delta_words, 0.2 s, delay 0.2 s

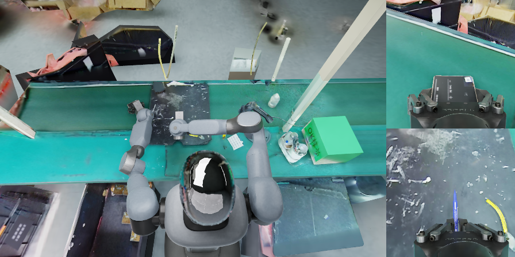R -94 1159 650, -2 88 47, 100 0 3, 9. L -456 1219 883, -48 56 68, 81 0 58, 80. Camera 1230, -2 87 49, 100 2 0

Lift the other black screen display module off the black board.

R left 1 down 41 away 34 cw 1 close 9 L right 0 tipaway 0 close 15
